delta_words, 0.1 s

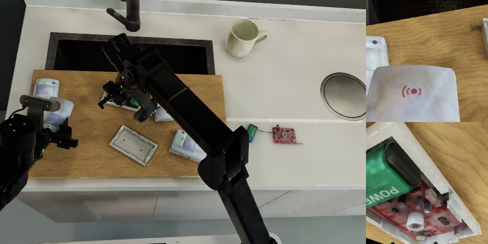R -72 798 445, -27 92 27, -68 2 -73, 24. L -221 779 342, 16 55 82, 98 2 -20, 59. Camera 862, 11 91 41, 99 -12 0

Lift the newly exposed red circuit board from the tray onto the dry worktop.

R right 1 down 9 tipnear 1 tipright 1 close 1 L left 17 down 9 near 16 tipnear 2 ccw 11 tipright 1 close 15
